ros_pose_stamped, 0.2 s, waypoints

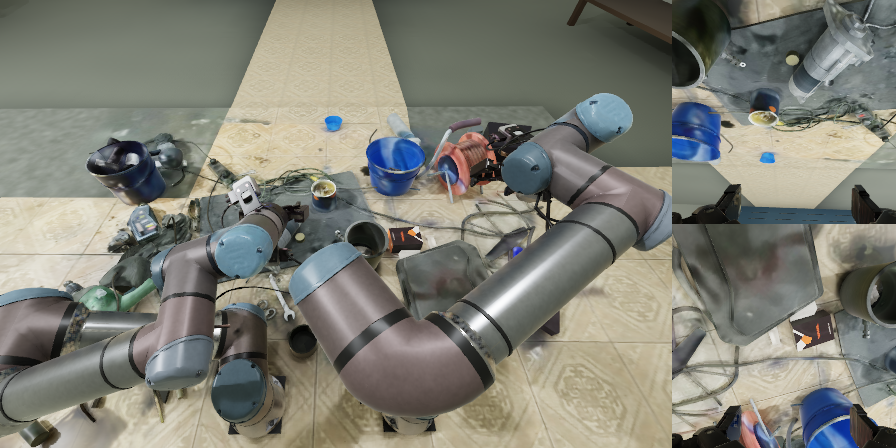R 418 -411 430, 44 7 -90, 20 96 18, 87. L 371 125 417, 84 -1 -55, 1 100 -1, 88. Camera -124 -8 948, 63 -1 -77, -1 -100 0
right_pose: {position: {x: 0.4184, y: -0.4106, z: 0.4299}, orientation: {x: 0.120, y: 0.966, z: 0.065, w: 0.218}}
right_gripper: {position: 0.0871}
left_pose: {position: {x: 0.3713, y: 0.1248, z: 0.4167}, orientation: {x: 0.001, y: 0.879, z: -0.007, w: 0.476}}
left_gripper: {position: 0.0876}

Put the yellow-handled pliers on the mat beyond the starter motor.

right_pose: {position: {x: 0.4702, y: -0.3792, z: 0.4269}, orientation: {x: 0.236, y: 0.948, z: 0.122, w: 0.176}}
